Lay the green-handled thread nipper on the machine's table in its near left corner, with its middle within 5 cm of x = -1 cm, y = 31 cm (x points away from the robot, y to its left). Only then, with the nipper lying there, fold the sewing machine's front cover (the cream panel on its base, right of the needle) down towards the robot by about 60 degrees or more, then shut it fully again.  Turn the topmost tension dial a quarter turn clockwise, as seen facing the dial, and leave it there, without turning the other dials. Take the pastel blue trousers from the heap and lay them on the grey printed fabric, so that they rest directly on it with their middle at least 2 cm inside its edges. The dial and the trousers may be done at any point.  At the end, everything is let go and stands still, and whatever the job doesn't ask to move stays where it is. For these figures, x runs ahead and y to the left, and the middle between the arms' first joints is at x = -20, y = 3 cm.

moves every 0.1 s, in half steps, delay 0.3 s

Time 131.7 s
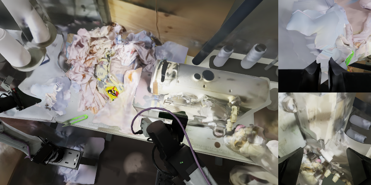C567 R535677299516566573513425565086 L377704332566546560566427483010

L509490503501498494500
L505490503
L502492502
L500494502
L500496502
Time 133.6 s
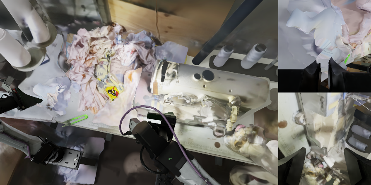C567 R520677299508571570516430569072 L378703332566543561564425484010

R427504498486504525494
R409504501485502529500
R427504498488500524500
R421504503488500526495
R412502509487500529495
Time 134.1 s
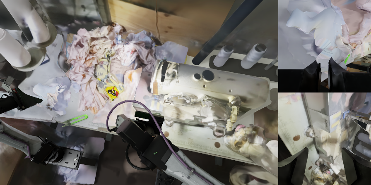C567 R505676299498575566526437573066 L378703332566543561564425484010

R393502516485500533500
R411502511489500528500
R410502509489498530495
R404502510487498531495
R389500515486498535500
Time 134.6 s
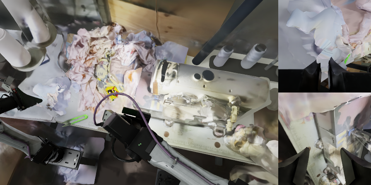C567 R493677301490579561533445577062 L378703332566543561564425484010

R405500512489498530500
R406502510489498530494
R402502511487498531494
R387500513485496533500
R404502510489496528500
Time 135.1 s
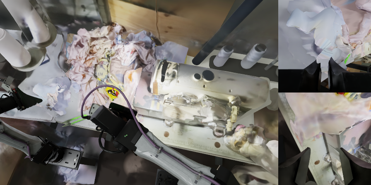C567 R480678304479580556539454580056 L378703332566543561564425484010

R404502508487496531495
R400502509487496533495
R385502514486496535500
R400502511487496531500
R400506511487496531500
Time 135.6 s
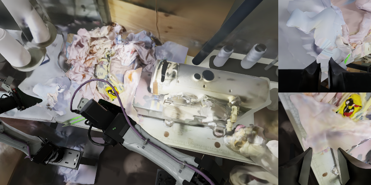C567 R464679308467580551545466583048 L378703332566543561564425484010

R397506514487496533500
R385510518486494535500
R401508513489494530500
R403514517488496526500
R402518521490496524500
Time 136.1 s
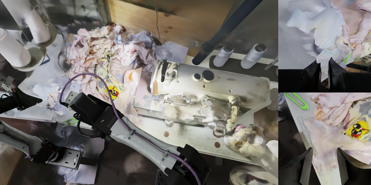C567 R450681311457577546548476585048 L378703332566543561564425484010

R393522527490496524500
R395534526490496524500
R397538524490496524500
R399538524490496524500
R397536526490496524500
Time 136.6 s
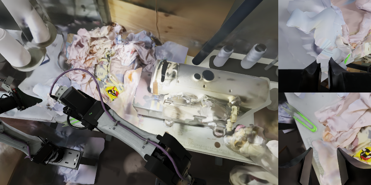C567 R434687317449575542549485586048 L378703332566543561564425484010

R397538526490496524500
R399538525490496524500
R405548524490496522500
R415552523489496518500
R432544516491496516500
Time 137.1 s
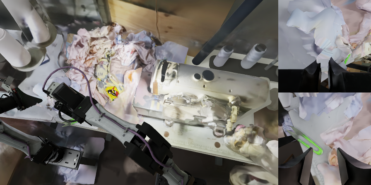C567 R420694322443572540550492586048 L378703332566543561564425484010

R443542512494496511500
R453538508496496511500
R453536510496498511500
R462530504495498509500
R464530502495496509500
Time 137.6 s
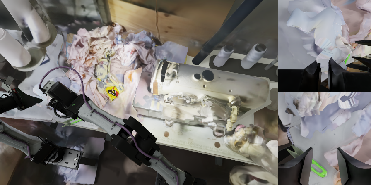C567 R411702327440570538550496586048 L378703332566543561564425484010

R465526500495496507500
R465526500495496509500
R467530500495496507500
R471534497495496505500
R469534497495496507500
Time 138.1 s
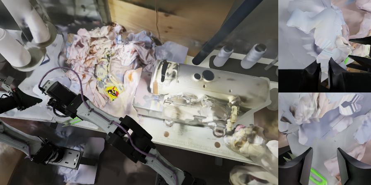C567 R408706329439570538550497586048 L378703332566543561564425484010

R471532497495496507500
R473526495495496507500
R473520495495496507500
R473514495495496507500
R474514492495496507500
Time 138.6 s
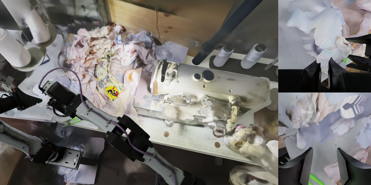C567 R407709329440570538550497586048 L378703332566543561564425484010

R478518492495496507500
R482524489495496505500
R482520491495496505500
R486512492
R491506493
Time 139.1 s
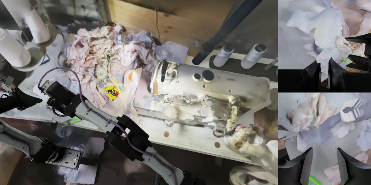C567 R405710330438569537550498587048 L378703332566543561564425484010

R495504495
R497504496
R499504496
R502504498
R502504498
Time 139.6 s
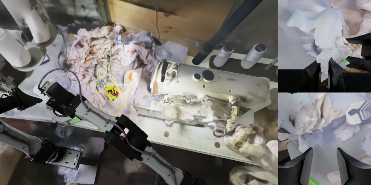C567 R404710329436568536549500587048 L378703332566543561564425484010

R502504498
R502504500
R502504500
R502504500
R502504500
hold
R502504500
hold
R496508501
R490514502
R486520502
R486526500
